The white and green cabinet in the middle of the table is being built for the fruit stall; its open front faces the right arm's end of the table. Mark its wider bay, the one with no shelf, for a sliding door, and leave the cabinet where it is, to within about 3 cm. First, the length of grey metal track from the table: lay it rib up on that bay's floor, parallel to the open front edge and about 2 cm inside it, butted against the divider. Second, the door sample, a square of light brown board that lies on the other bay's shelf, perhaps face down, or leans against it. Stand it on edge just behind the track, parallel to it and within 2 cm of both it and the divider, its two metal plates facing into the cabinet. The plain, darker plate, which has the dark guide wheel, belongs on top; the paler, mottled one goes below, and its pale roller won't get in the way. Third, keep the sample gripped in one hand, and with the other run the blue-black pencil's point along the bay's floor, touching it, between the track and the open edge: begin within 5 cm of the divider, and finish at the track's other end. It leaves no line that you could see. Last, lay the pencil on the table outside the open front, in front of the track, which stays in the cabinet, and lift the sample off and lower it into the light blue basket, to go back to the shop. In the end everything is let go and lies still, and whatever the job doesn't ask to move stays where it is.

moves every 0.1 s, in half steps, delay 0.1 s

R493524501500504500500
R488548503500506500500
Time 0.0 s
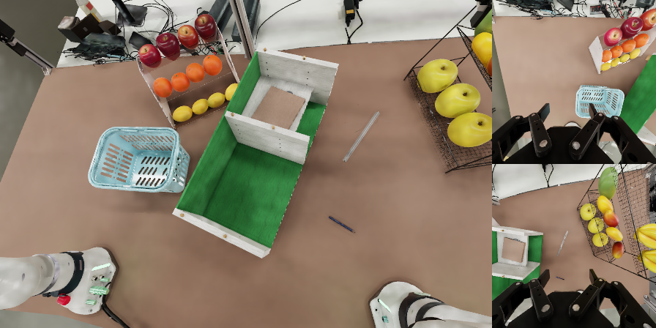C569 R602597339499600493597500475087e585547228 L329592365498600495600502496087e319547254

R476588505503512499492
R466620503503516499492
R457642499503520499489
R452652490503522499494
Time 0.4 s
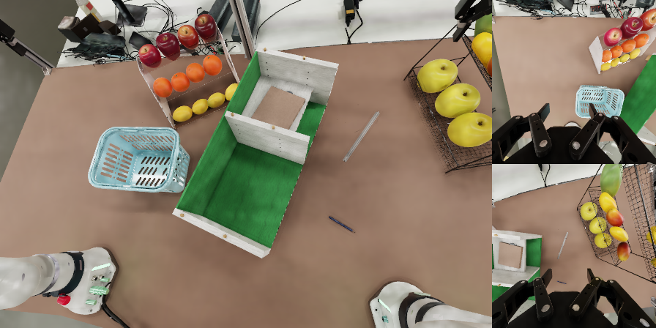C569 R599612343499600493595499469077e585547228 L329592365498600495600502496087e319547254

R452654486504522500490
R452652484505522498494
R452650484507524499490
R454648485507524499494
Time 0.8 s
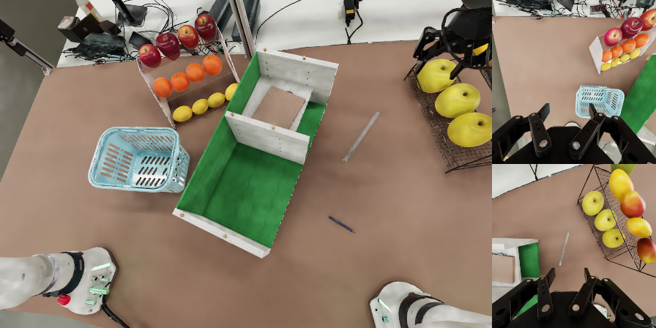C569 R594633344499600494592499461066e584547228 L329592365498600495600502496087e319547254

R455648489505524498490
R456652492504524500495
R456654496504524500491
R457656499504524500494
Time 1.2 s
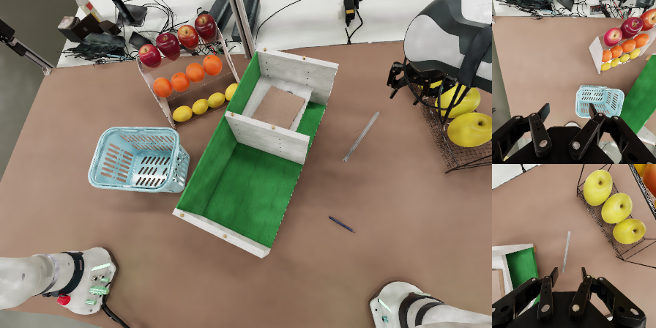C569 R587656343499600497587499451054e583548231 L329592365498600495600502496087e319547254

R458654502504522500489
R460654502504522500495
R466648503504518500492
R471644503503516499500
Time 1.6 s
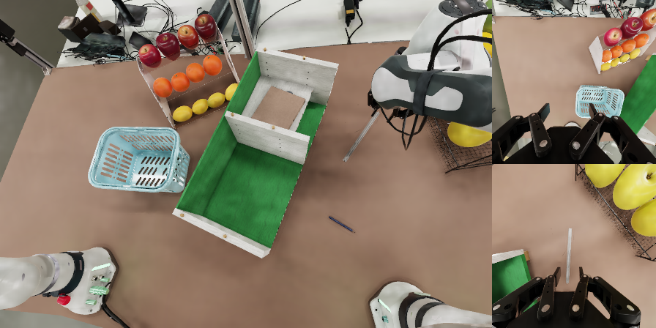C569 R582680344499600498582500443043e581552240 L329592365498600495600502496087e319547254

R480630502503512499500
R488618503502508501500
R495598502
R497582503
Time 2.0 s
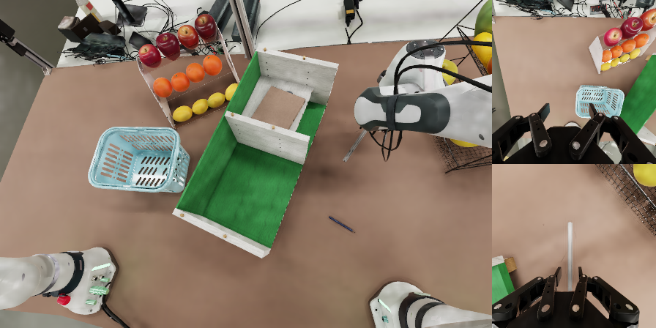C569 R579700343500600499580500439040e580558250 L329592365498600495600502496087e319547254

R497560503
R496544505
R495524507
R494510508
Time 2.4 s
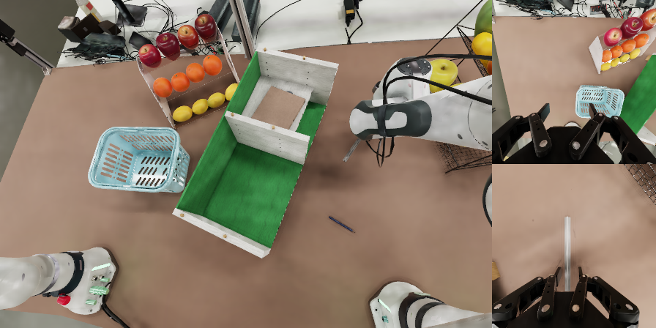C569 R579710343500600499579499439040e580563256 L329592365498600495600502496087e319547254

R494500508
R494498508
R495498507
R497500503
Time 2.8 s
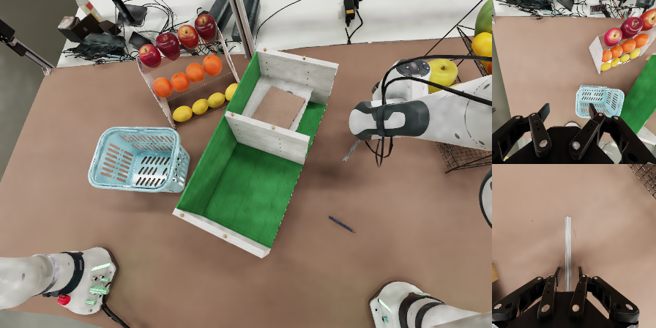C569 R579711344500600500579500438040e580564257 L329592365498600495600502496087e319547254

hold
hold
hold
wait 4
R497500501500500500480
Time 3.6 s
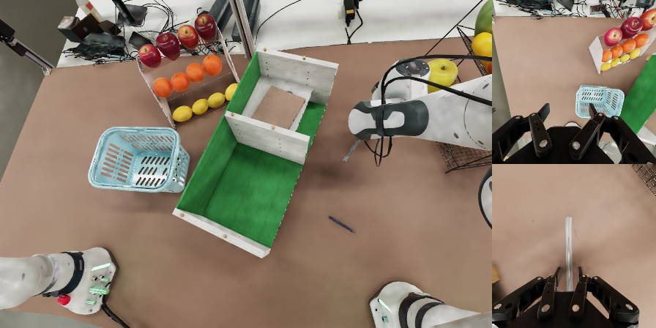C569 R578711344499600500578500438040e580564257 L329592365498600495600502496087e319547254

R496502505500500500480
R497502503500500500474
R497502503500500500483
R497502501498500499492
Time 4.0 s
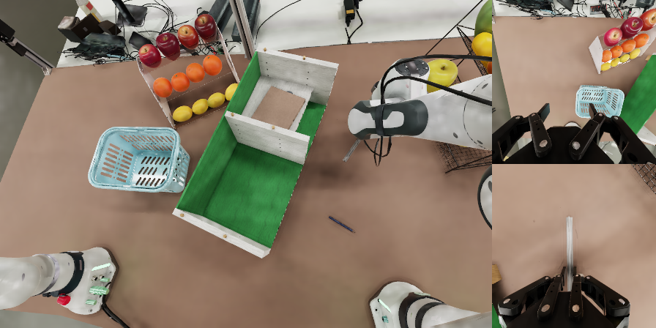C569 R578711344499600500578501438014e580564257 L329592365498600495600502496087e319547254

hold
hold
hold
hold
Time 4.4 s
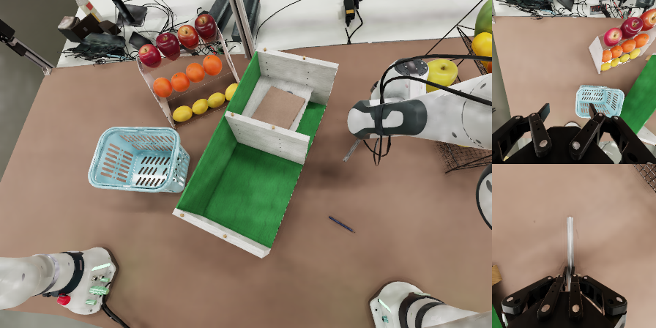C569 R578711345499600500578501438010e580564257 L329592365498600495600502496087e319547254

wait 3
R502506496
R502512496
R503514497
R503516499
R503516499
R503516499
R503518497501500498491
R503518497501500498491
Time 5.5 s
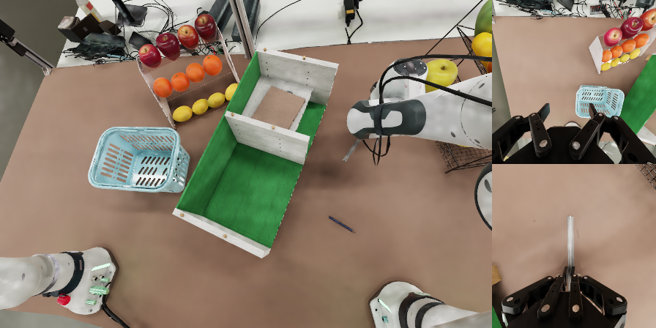C569 R577712345499600500578500438009e580564258 L329592365498600495600502496087e319547254

R503518497501500498492
R504518495501500498492
R504518495501500498493
R504518495
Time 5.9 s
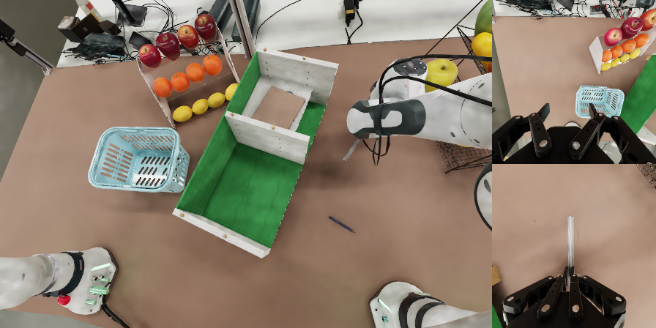C569 R577712345499600500578501438005e580564258 L329592365498600495600502496087e319547254

R502518494
R502518494
R504518495
R504518495
R504518495
R504518495
R504518495
R503490497
R503464499
R500416504
R501368509
R499328506
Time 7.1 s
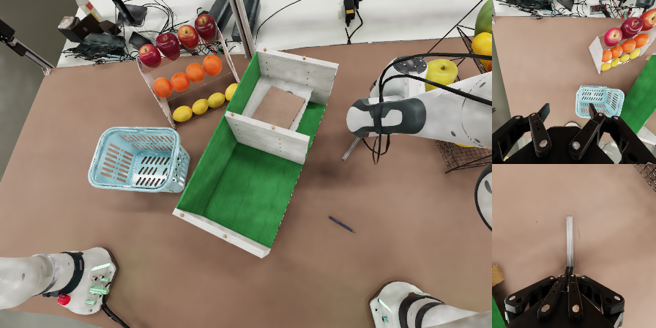C569 R577707346499600499578500438003e579562255 L329592365498600495600502496087e319547254

R498306499
R489322474501496498498
R482346451
R463390413501492498498
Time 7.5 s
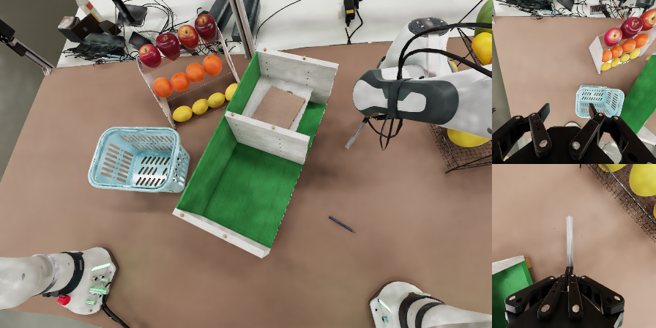C569 R575686348498600499578501438003e579555246 L329592365498600495600502496087e319547254

R449426380502490496498
R437456347502488496498
R428472326502488496498
R426478321503486497498
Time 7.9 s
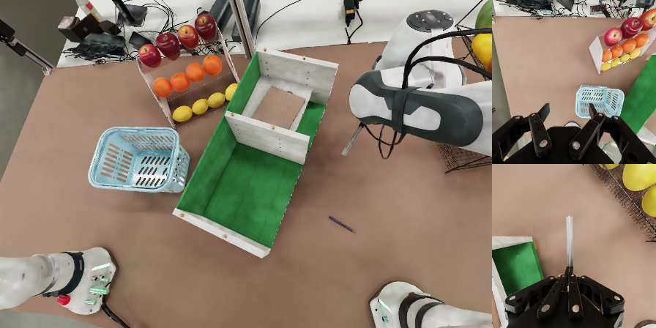C569 R564676332499600497582499442003e578548230 L329592365498600495600502496087e319547254

R430480322505486498498
R432480328509486499498
R433482330509488499498
R432482332510488502498
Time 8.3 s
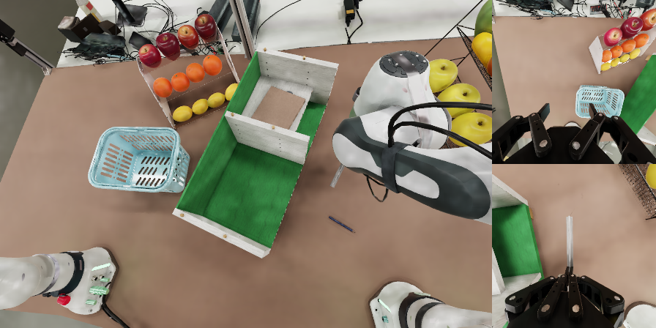C569 R552676311500600495585497448003e578544216 L329592365498600495600502496087e319547254

R430482333510488502498
R433484341512488503498
R435486346512490503498
R437494373512492503498
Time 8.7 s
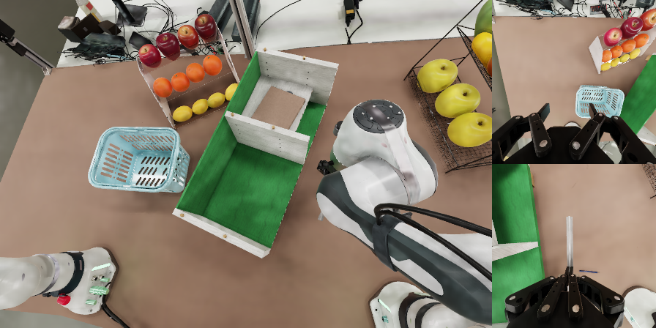C569 R537675285501600495589497455003e579543198 L329592365498600495600502496087e319547254

R435502396509494504498
R427520443509496504498
R416538482507498503498
R402558521506498502498
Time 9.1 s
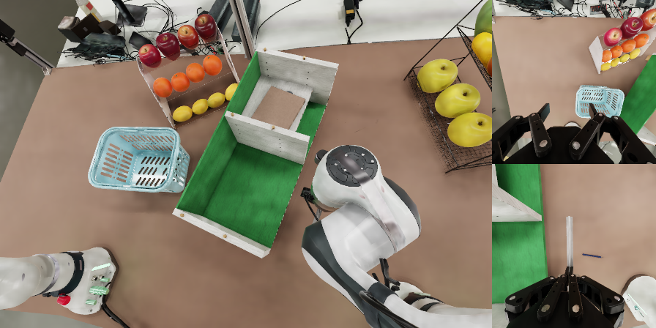C569 R527676273501600498591498458003e580543191 L329592365498600495600502496087e319547254

R388574548
R386578564
R390576570
R408570568
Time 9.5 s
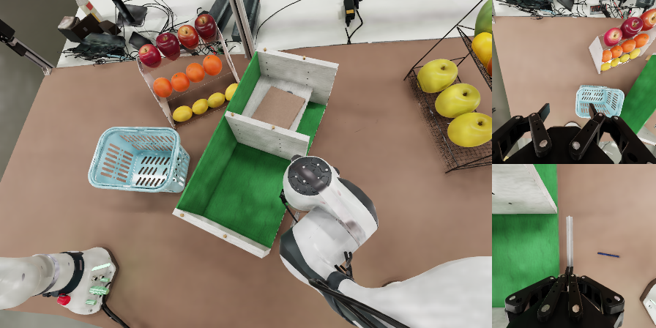C569 R512684277501600500591499459003e572543205 L329592365498600495600502496087e319547254

R424562561
R449550548
R471540538
R486522527
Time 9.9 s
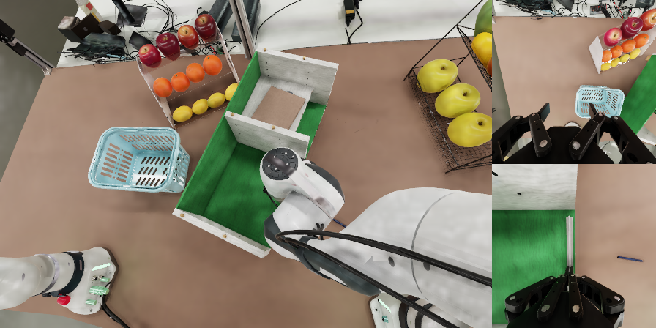C569 R502694283501600498591498458003e565547224 L329592365498600495600502496087e319547254

R496506520
R499496517506500502498
R502492516506500502498
R503492514506500502498
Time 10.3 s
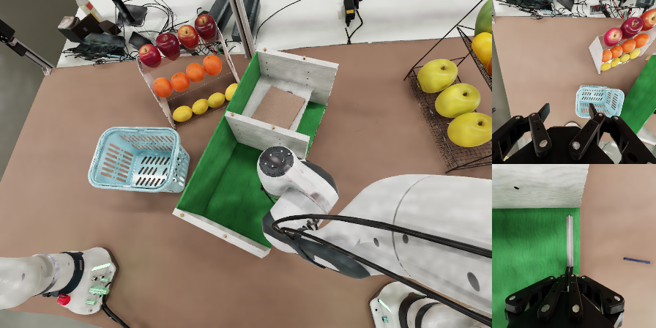C569 R500697285501600497591498458003e563549228 L329592365498600495600502496087e319547254

R503492514506500502498
R504492510
R506494507
R504494502
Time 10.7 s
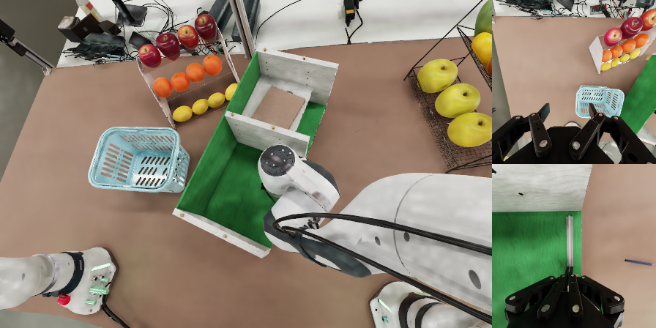C569 R500697286500600498591499458003e563549228 L329592365498600495600502496087e319547254

R505496498
R503496497
R504496495
R504496495
R504498495
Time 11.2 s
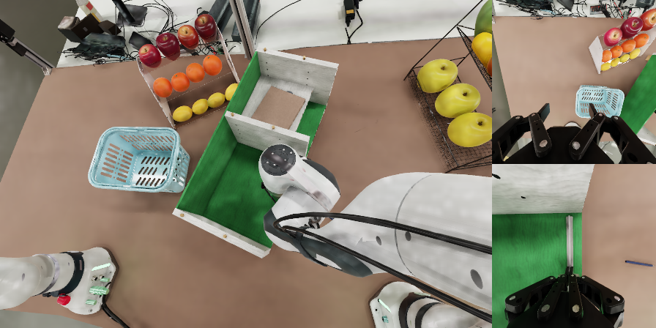C569 R500696287500600499591500458003e564549228 L329592365498600495600502496087e319547254

R504498495
R502500494
hold
hold
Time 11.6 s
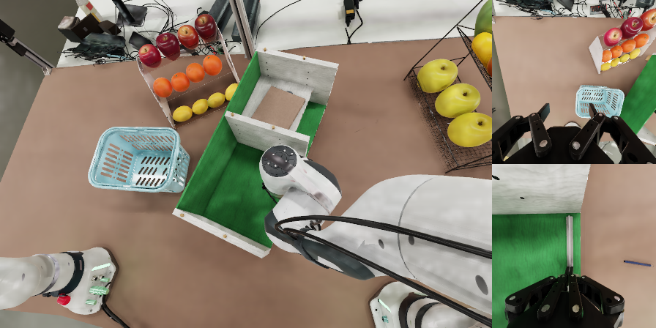C569 R501696286500600499591500458003e564549228 L329592365498600495600502496087e319547254

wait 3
R501502509
R502504516
R504508521
R506510527
R502516525
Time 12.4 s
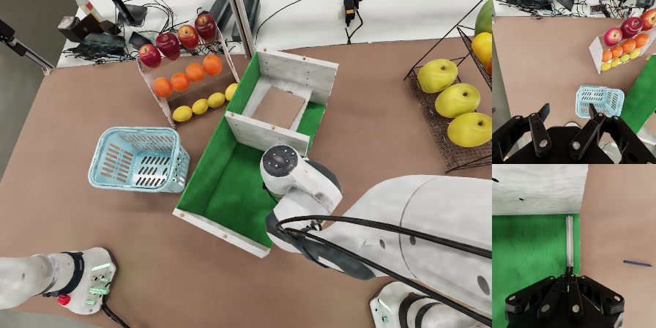C569 R501696287500600500591500457003e564549228 L329592365498600495600502496087e319547254

R500522520
R497522516
R496520514
R495516513
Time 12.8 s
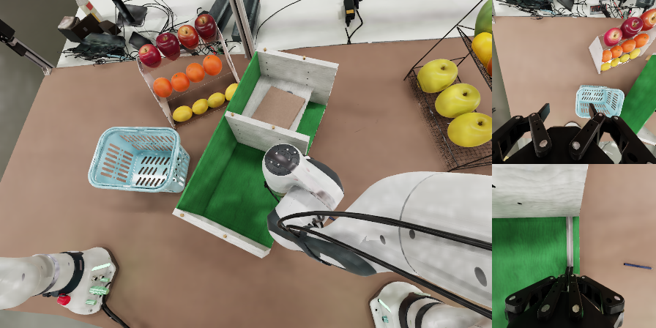C569 R502697288500600500591500458003e564549228 L329592365498600495600502496087e319547254

R495514513
R495514513
R495512511
R496510509
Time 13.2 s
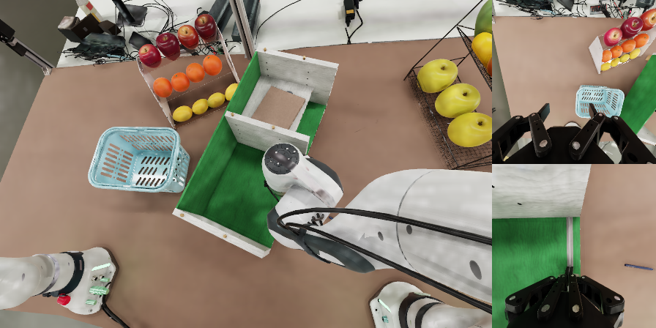C569 R502697289500600500591500458003e564549229 L329592365498600495600502496087e319547254

R496510509
R496510509
R496510509
R496510509
R496510509
R496510509
R496510509
R496510509
R498510506
R501510503
R501510503
R501510503
R502506501500500500530
R500502500500500500530
R500502500498500499527
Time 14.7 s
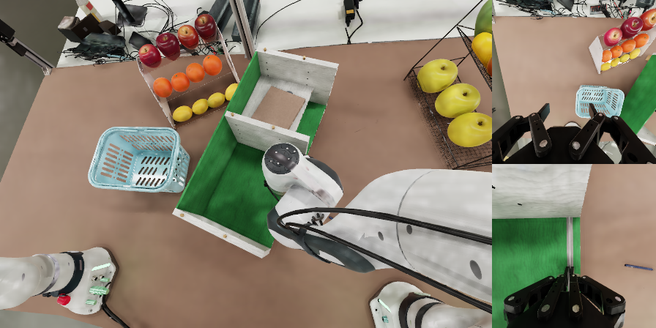C569 R502697289500600500591500458010e564549229 L329592365498600495600502496087e319547254

R499502497498498499518
R493474495500498500509
R490444493
R490396493501500503500
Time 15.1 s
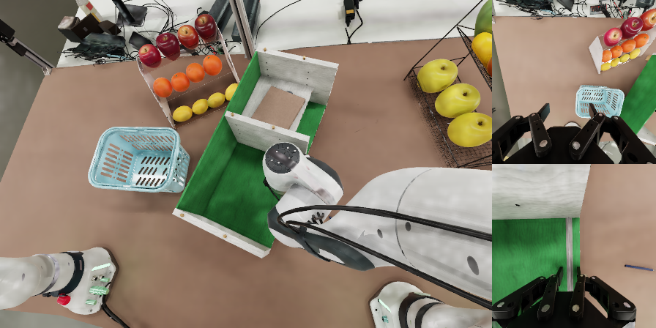C569 R502697289500600500590500457033e564549229 L329592365498600495600502496087e319547254

R492354488500500504500
R500322489502498510500
R508306492507498514500
R515306495508500517500
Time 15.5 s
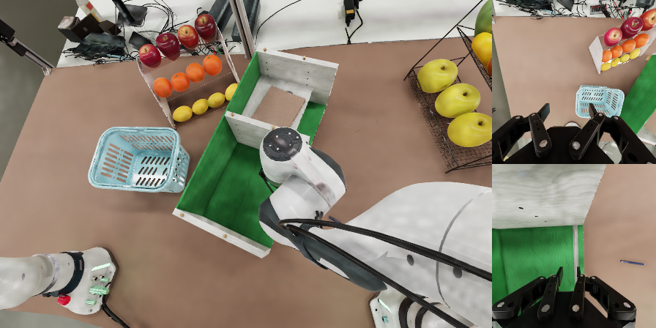C569 R499677293494600503589506456033e569545216 L329592365498600495600502496087e319547254

R522310500510500517500
R518326525508500521500
R510340543510500524500
R494372576509500525491
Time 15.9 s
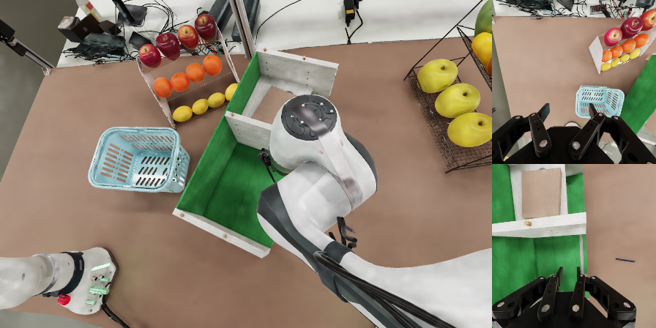C569 R501653298486599510587517454033e575543201 L329592365498600495600502496087e319547254

R481400601506500527491
R467436623504500526488
R457464642504498526494
R444488659506498527490
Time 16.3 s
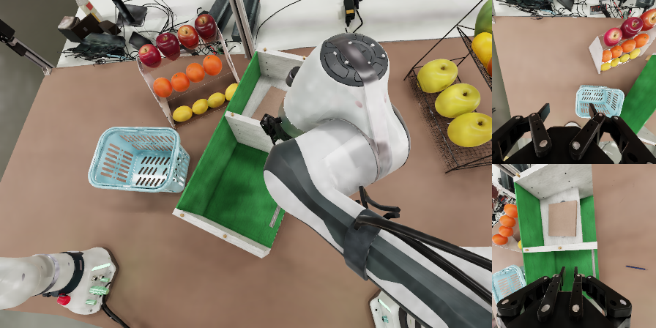C569 R500637314475595518583531453020e576543202 L329592365498600495600502496087e319547254

R439500665506498527494
R435510668506498527490
R433512669506498527494
R431528662507498525491
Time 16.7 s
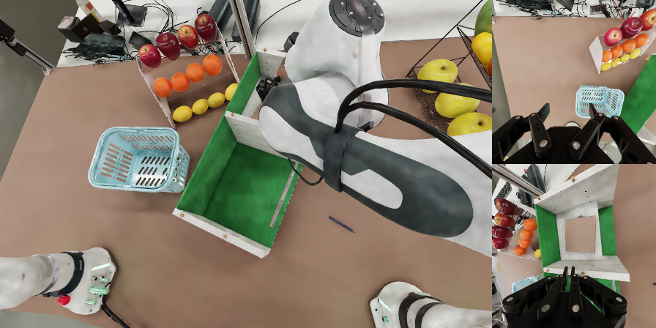C569 R495637338465591524578542453008e572545219 L329592365498600495600502496087e319547254

R431544658508498523495
R433576632506496518500
R436598610503496514500
R441608583501496509500
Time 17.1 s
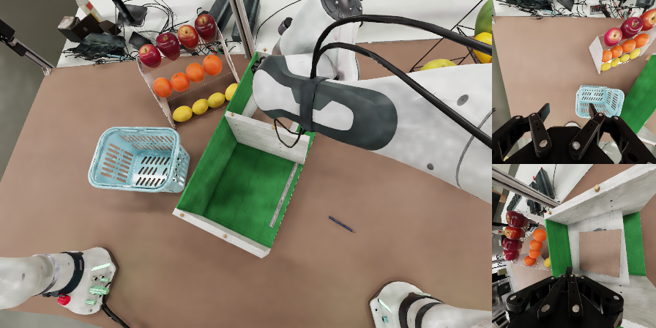C569 R489646359458587528573550454000e567553238 L329592365498600495600502496087e319547254

R444604565501494509500
R448586545501494507500
R452570532501494507500
R460548518501494507500
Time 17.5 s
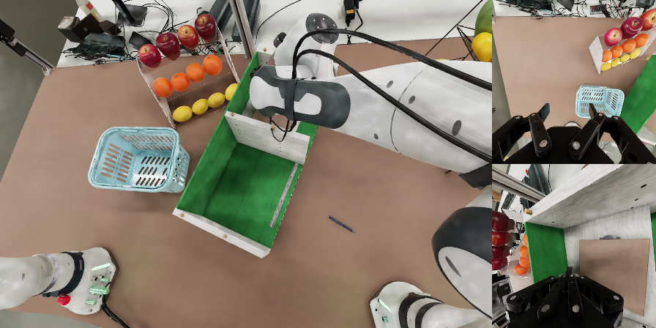C569 R485666370458586528573551454000e562564253 L329592365498600495600502496087e319547254

R466530509501496507500
R471510503501496507500
R474496500501496507500
R476486496501496507500
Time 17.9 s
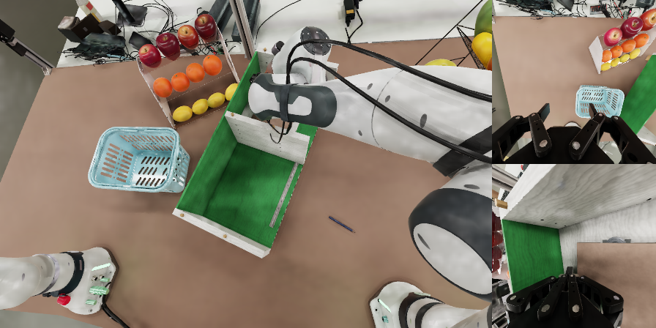C569 R484672371457586528573551454000e561568257 L329592365498600495600502496087e319547254

R476484494499496506500
R477484492500496504500
R479486493500496504500
R482488492500496504500
